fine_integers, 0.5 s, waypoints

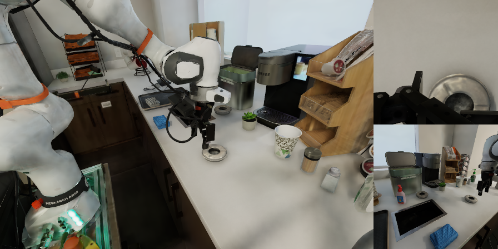R 450 -59 94, -15 -1 -99, 4 100 -2, 88. Camera 202 -547 484, 34 80 -49, 90 -43 -9
44951,-5887,9396,-625,-29943,249,8800

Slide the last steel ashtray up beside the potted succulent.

46364,-5325,9441,-574,-29958,35,8800
